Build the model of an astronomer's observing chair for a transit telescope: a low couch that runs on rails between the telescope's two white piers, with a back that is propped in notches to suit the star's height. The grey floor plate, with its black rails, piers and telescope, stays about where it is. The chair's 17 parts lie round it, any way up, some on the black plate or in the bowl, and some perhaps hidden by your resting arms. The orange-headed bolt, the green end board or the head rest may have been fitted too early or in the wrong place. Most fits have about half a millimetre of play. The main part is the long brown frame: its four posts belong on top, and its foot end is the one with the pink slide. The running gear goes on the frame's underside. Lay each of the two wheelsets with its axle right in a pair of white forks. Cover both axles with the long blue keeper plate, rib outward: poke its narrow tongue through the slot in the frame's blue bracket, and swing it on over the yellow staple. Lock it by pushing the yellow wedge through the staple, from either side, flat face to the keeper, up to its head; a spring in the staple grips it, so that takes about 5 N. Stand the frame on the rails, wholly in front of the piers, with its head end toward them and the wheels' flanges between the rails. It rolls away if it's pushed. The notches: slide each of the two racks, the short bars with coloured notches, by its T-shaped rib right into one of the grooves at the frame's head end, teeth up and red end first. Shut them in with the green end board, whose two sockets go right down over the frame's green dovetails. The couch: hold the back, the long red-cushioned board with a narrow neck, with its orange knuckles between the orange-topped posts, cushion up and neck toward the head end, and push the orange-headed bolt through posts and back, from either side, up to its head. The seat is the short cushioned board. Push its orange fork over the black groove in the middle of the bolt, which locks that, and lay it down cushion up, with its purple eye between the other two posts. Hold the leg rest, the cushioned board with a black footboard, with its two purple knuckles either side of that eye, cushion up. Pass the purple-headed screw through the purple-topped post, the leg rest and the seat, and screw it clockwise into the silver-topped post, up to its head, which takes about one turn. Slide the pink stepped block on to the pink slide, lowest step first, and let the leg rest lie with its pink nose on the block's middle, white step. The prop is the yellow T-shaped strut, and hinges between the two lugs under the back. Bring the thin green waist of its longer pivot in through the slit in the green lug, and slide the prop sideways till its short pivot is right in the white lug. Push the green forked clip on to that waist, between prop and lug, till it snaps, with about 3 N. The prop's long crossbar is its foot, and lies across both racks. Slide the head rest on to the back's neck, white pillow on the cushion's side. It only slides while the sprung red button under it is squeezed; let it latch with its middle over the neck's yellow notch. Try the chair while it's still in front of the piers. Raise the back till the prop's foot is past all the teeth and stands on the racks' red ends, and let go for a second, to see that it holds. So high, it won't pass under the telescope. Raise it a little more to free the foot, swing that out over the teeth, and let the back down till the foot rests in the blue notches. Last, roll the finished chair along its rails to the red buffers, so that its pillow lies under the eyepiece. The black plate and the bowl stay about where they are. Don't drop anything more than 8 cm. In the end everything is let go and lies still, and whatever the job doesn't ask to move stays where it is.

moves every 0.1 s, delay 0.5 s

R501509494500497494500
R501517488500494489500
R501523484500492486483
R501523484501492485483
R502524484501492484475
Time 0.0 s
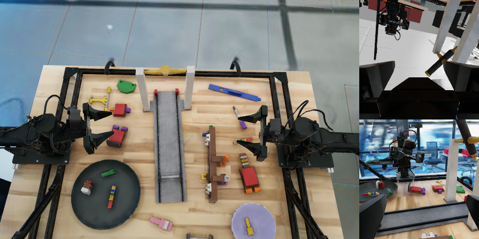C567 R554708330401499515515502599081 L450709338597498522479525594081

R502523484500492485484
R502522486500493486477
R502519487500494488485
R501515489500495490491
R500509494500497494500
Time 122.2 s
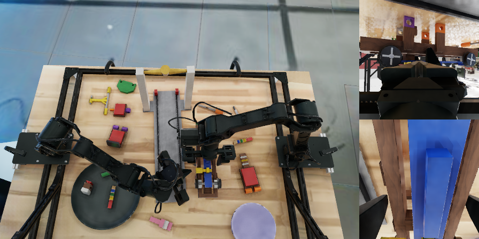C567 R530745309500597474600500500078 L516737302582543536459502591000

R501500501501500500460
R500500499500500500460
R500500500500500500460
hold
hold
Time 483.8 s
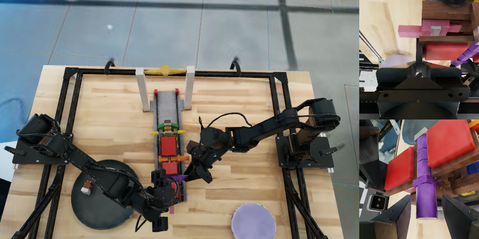C567 R511735295430548447496572570031 L503730276571570501495504600008

R504499502 L500501500
R504498502 L500503500502500501494
R503498503 L501503500503500501494
R504498502 L500502498503500500494
R504500503 L500503500503500500494
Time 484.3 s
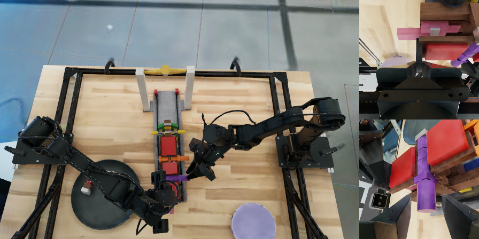C567 R513733297430548447496572570031 L503731275571571505495498600008

R504498503 L500503499503500500494
R503498503 L500502500503500500494
R504497503 L500502500503500500494
R504498503 L500503499503500501494
R504499502 L501502499503500501494
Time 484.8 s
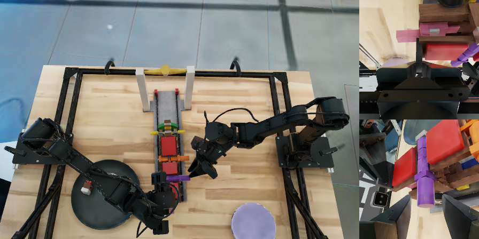C567 R515732298430548447496572569031 L503732275571570508494494600008

R502499502
hold
hold
hold
hold
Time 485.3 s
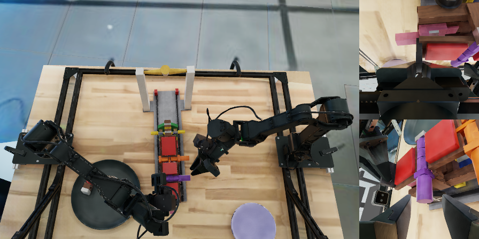C567 R517731300430548447496572569031 L503733275570570511495489599008

L499500500500500500514
L500499501500500499513
L500501500500500500510
hold
hold
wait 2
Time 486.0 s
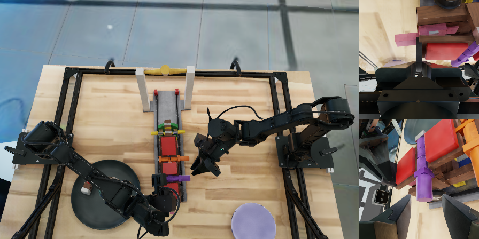C567 R517731300430548447496572569031 L503734275570570512495489599019

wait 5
L495496499
L491491498
L489489498
L489489498
L493493499
L492493498497499502500
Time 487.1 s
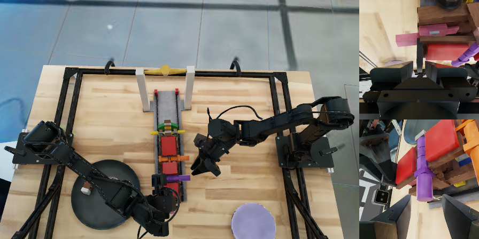C567 R517731300430548447496572569031 L503733275570570512495488599019

L492490498495498505500
L494492498495498504500
L495495498492496507500
L495496499489494510500
L492497499486493512500
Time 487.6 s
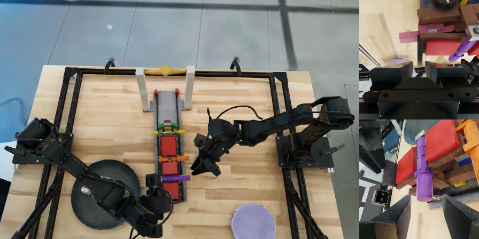C567 R517731300430548447496572569031 L498729274569571511495489599019

L490500501487492513500
L488501502488492512506
L486503504489492512506
L488503503492494508500
L488501502494495506500
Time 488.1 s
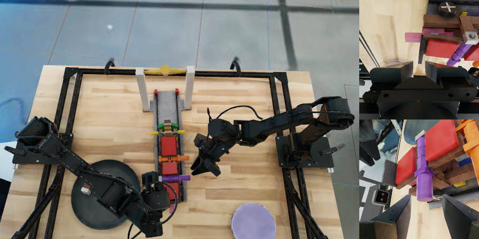C567 R517731300430548447496572569031 L495726273557582505487503599019

L487502503494495506500
L486504505493494508500
L488503503494496506500
L488502503495496505507
L487503504496495506507
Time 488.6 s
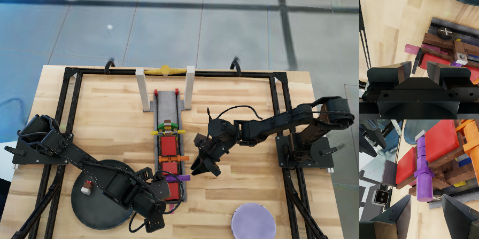C567 R517731300430548447496572569031 L489726275542591498473515595025

L486503504495495506500
L485503504495495506500
L488503503496496504500
L488503503496496504500
L487503503496496504500
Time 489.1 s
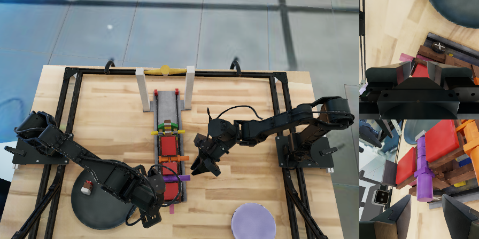C567 R517731300430548447496572569031 L482728277532594493463520591031

L486503503496496505500
L486503504496496505500
L485503504496496505500
L489502503497497504500
L489502502497497503505
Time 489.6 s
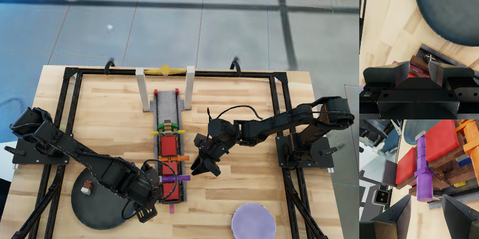C567 R517731300430548447496572570031 L476729279525596488454522586032

L487502503497497504505
L485504504497496505500
L486504504497496505500
L486503504497496504500
L486503503497496504500
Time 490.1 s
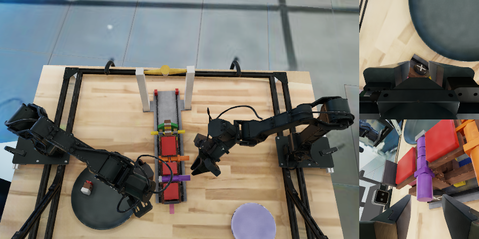C567 R517731300430548447496572570031 L470730281518597485447523582033

L486503503497496504500
L486503503496496504500
L485503504497496504500
L486503504497496504500
L485503503497496504500
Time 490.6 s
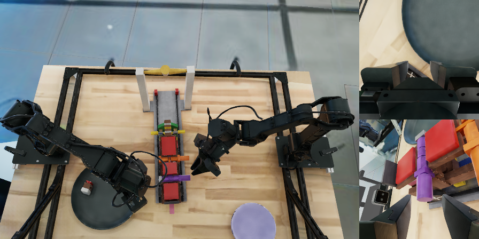C567 R517731300430548447496572570031 L463732283512597481440523577036

L485503503497496505500
L490502502498498503500
L490502503498498503506
L488503503497496504506
L486503503497495504500
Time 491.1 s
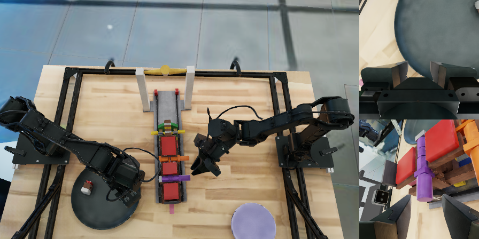C567 R517731300430548447496572570031 L455733285507597476433522571036

L485504503497496505500
L485504504497496504500
L485504504497496504500
L491502502498497503500
L491502501498497503500
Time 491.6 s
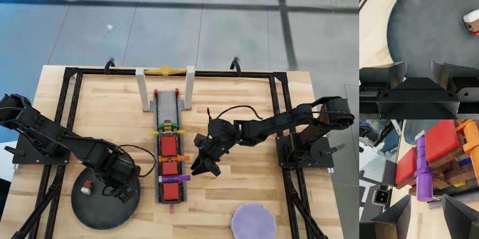C567 R517731300430548447496572570031 L450735286502596473427520566042

L488502503498496504500
L485504504497496505500
L486504503497496505500
L485504502497496505500
L487503503497496504500
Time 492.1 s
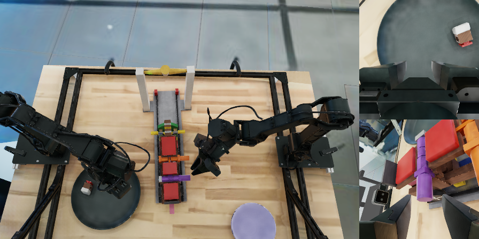C567 R517731300430548447496572570031 L444736288498595469423518561042

L487503503497495504500
L487503502497495505500
L487504502497495505500
L489503502497496505500
L489503503498496504500
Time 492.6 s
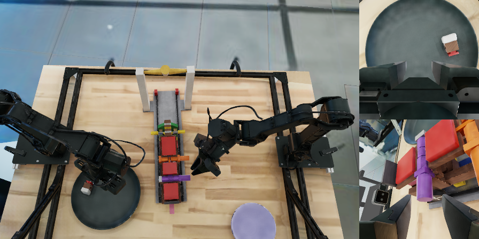C567 R517731300430548447496572570031 L437737289493593464417514554042

L491502501498497503500
L491503501498496504500
L492502501497496504500
L493502501497496504500
L494502501498497503500
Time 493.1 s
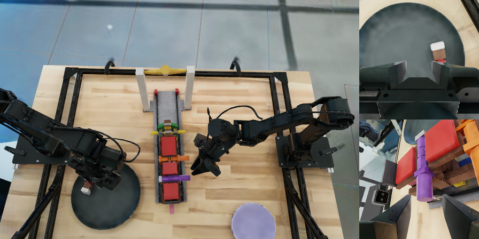C567 R517731300430548447496572570031 L431739291488591459412510547042

L494502501499498503500
L495501501499497503500
L495502500499497503500
L495502500498498502500
L496502501498498502500
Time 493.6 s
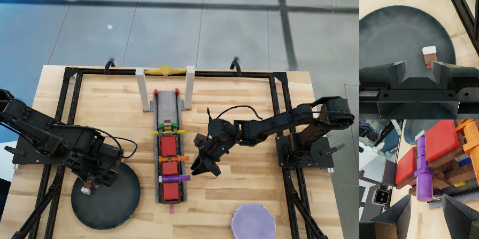C567 R517731300430548447496572570031 L427740291485588455409506541042

L496502501498497503500
L495503500498496504500
L495502499497496504500
L496503499498496505500
L496503500498496505500
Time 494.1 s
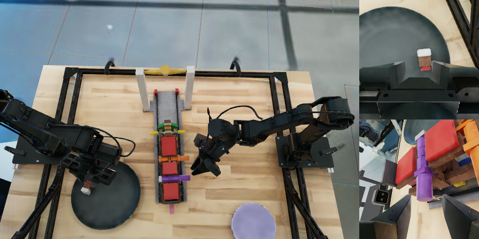C567 R517731300430548447496572570031 L425741291483586452407502537042

L495503500498496505500
L497502500498497503500
hold
hold
hold
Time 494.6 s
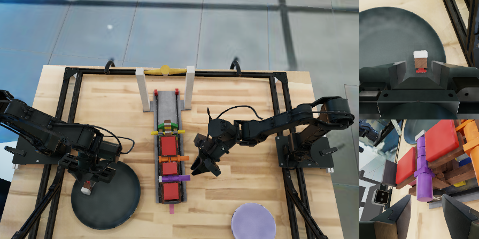C567 R517731300430548447496572570031 L423742291480583448405497531042

hold
hold
hold
hold
hold
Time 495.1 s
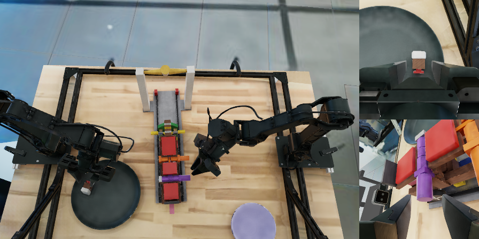C567 R517731300430548447496572570031 L422742291480582446404495528042

hold
L499503498
L498505496
L499506495
L499506496
L498506497
L498505497
L499503497
L499503498
L499504498
L499504497
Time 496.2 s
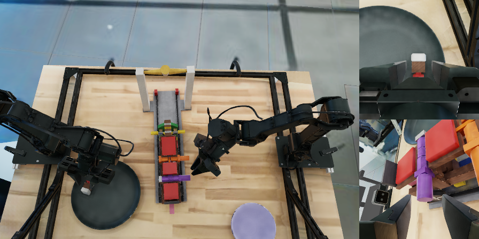C567 R517731300430548447496572570031 L421745290480582446404495528042

L499505497
L499504497
L499504497
L499504497
L499504497
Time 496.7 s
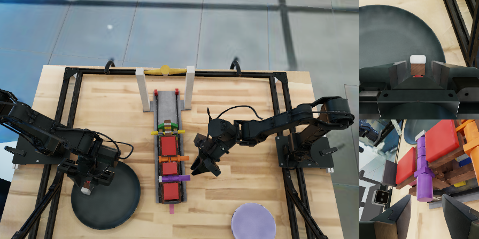C567 R517731300430548447496572570031 L421747288480582446404495528042

L499503498
L499502499500500501460
L499501499500500501460
L500500499500500500472
L501500500500500500475
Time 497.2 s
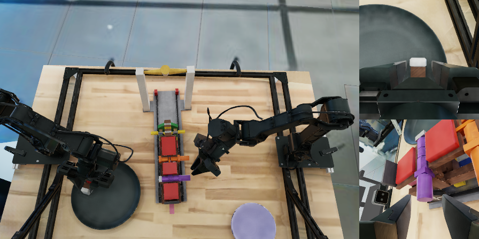C567 R517731300430548447496572570031 L420749287480582446404495528042

L500500500500500500475
L500500500500500500475
hold
hold
hold
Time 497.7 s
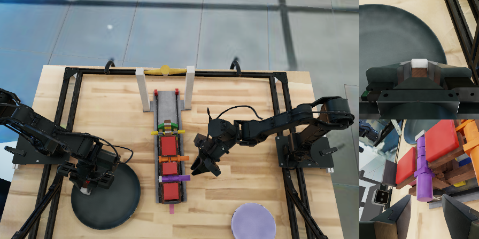C567 R517731300430548447496572570031 L420749287479582446404494528026

hold
R497497499501502501500 L501494500
R496495498503503502500 L501488500499500499490
R495493498504504503500 L502484500
R496494499503503503500 L502487500
R495494500503503503500 L506490501498499495490
R494493499504504504500 L511492502496498491490
R495493498504504504500 L514492502495497490490
R496495499503503503500 L510493501496498492490
R496495499503503503500 L510494501496498492490
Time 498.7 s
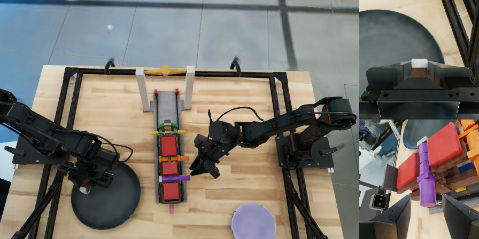C567 R515729299427548452496568573031 L421745287480582446404495528026

R495495499503504503500 L512493502495498491490
R494493498504505503500 L514492502495497490490
R495494498503504503500 L512494501496498491490
R495495499503504503500 L512494501496498491490
R495495499504504504500 L513493502496498490490
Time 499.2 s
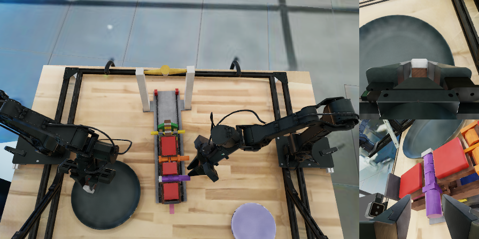C567 R513726298422546458496564577031 L426741287493579440403510524026

R494494498504504504500 L514492502495498490490
R494494499503504504500 L511493501496498491490
R495495499504504504505 L511493502496498491490
R495495498504505504505 L512493502496499490490
R494495498505505503500 L514492502496498489490
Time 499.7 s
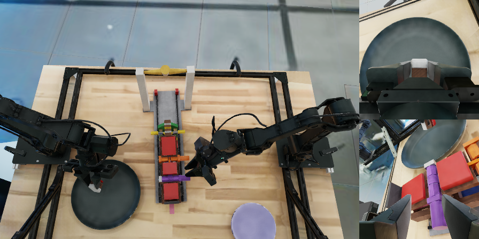C567 R510724298416544467499559581031 L432738288509574433406527518026

R495495499504504503500 L511494501497498491490
R495495499504504504500 L511493502497499491490
R494496498504505504500 L513493502496499490490
R493495498505505504500 L513492502496498490490
R494495499504504504500 L511494502497498491490
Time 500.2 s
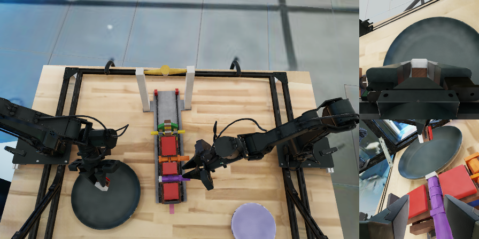C567 R508721297412540476501552585035 L439735289522566428411544513026

R495496498504504504507 L511493501497499491490
R494497498504505504507 L512493502497499490490
R493496498505506505505 L514492502497499489490
R494497499505505504500 L512493502497499491490
R494497499505505504500 L511494502497499491490
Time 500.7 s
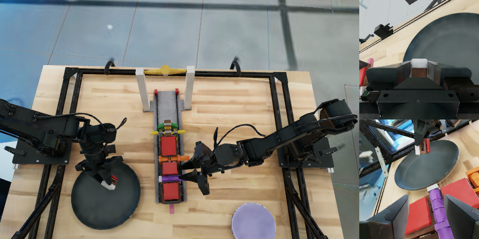C567 R505719296408536486504546589035 L445731289534557425419558507026

R494497497505505504500 L511493502497499490490
R493497498505506505500 L513492502498499489490
R494497499504505504500 L510494501498499492490
R494498498505505505508 L511493501498499491490
R493498498506505505508 L512493502498499490490
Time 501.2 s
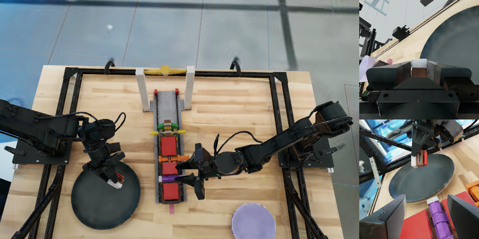C567 R502718295405530496508539592042 L451728290544546423430571502026

R493498498506506505505 L513492502498499489490
R494497498504505504500 L511494502498499491490
R494499499505506504500 L511493501498499491490
R493499498505506505500 L511493501499500490490
R493499498505506505500 L512492502499500490490
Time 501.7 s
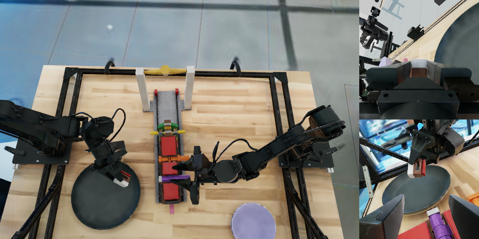C567 R498716294403521507514531594049 L457724290553534422443582498026

R494499498505505505500 L510494502499500491490
R495500499505505504500 L510494502499499492490
R495500499504504504500 L509495502499499492490
R495501499504504503500 L508496501499499493490
R496500499503504503500 L507496501499500494490
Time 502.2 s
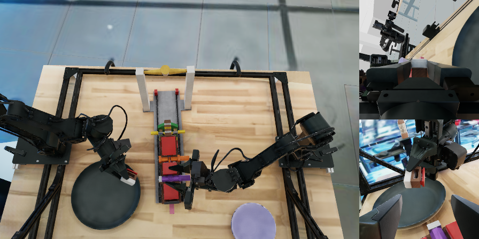C567 R495716293402513518521524595049 L463721291558522422458591495026

R497500499503503502500 L507496501500500495490
R497501499503503502500 L506496501500500495490
R497500499502502502500 L504497501500500496490
R498500499502502502500 L504498501500499496490
R498500500502502502500 L505497501500499496490
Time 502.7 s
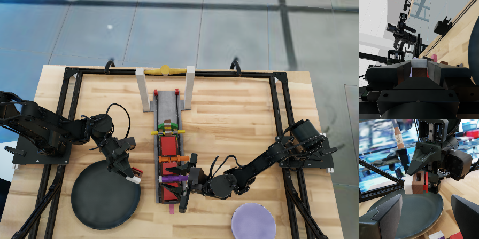C567 R492716292403505525526518595049 L467719292562513422470595492026

R498500499502502502500 L505497501500500496490
R497501500501502502500 L504498500500500497490
R497500500501502502500 L504497501500500497490
R498501499502502501500 L505497501499500496490
R498500498502502502500 L505497500499500496490
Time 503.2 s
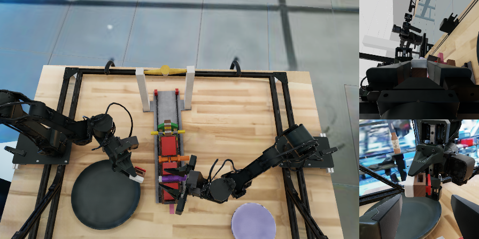C567 R491716292404500529528515595049 L470717292563508422478597492026

R498500499502502502500 L504497500500500496490
R498500500502502502500 L504498501500499497490
R498502499502502501500 L505497501500500496490
R498500499502502501500 L505497501500500496490
L502499500
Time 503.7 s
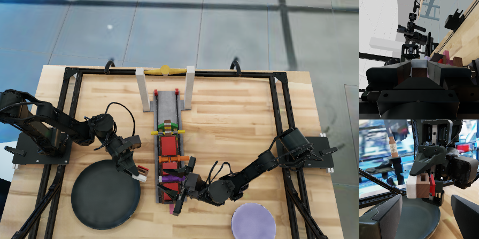C567 R489716291405497532531513594049 L472715292563503423484598491026

hold
hold
hold
hold
hold
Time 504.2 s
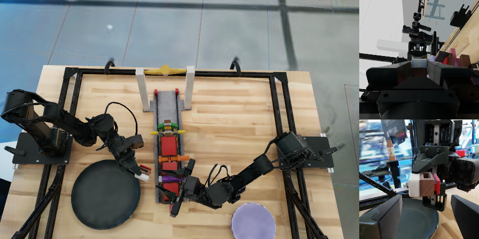C567 R488716291406493535534511594049 L474715293563500423489599491026

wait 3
R492500502
R484499503
R487498503
R489499503
R489500504
R489498505
R494500502
R495499501
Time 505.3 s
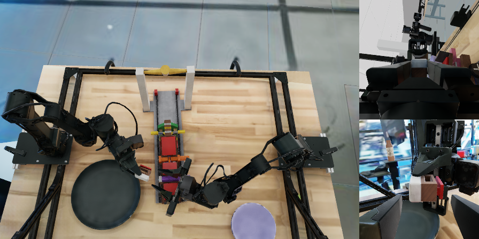C567 R484716292407493535534510593049 L474715293563500423489599491026

R494499502
R494499502
R495500502
R495500501
R495500501
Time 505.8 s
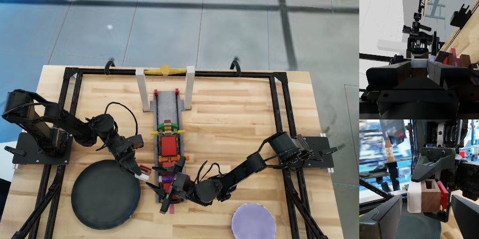C567 R480716293406494535534510593049 L474715293563500423489599491026

R495500501
R497499502
R499500501500500500460
R500501500500500499460
R500501500500500499463
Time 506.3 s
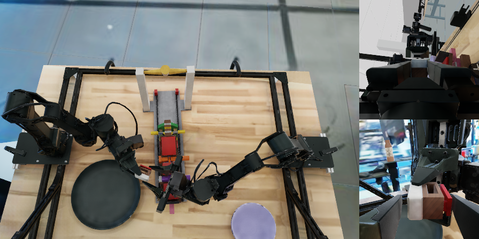C567 R478716294406494535534510593049 L474715293563500423489599491026

R500501500500500500464
R500501500500500500464
hold
hold
hold
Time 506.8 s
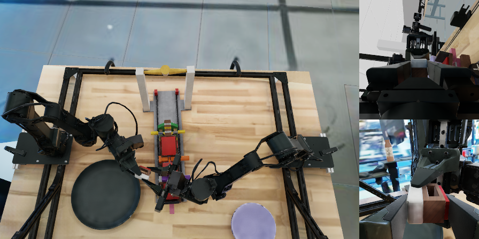C567 R477715295406494535534510593037 L474715292563500423489599491026

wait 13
L500499500500500500514
L500500500500500500514
L500500500500500500512
hold
hold
hold
